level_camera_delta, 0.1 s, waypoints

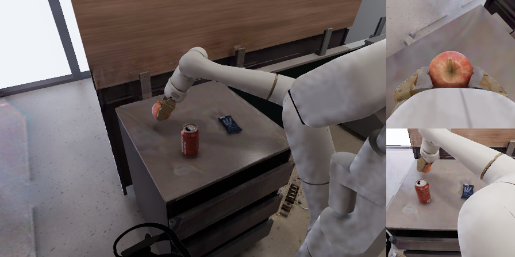R -127 586 850, -54 83 13, 12 -7 99, 76. Camera 676, 0 63 78, 100 0 0

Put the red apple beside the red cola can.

R499497500501500500459
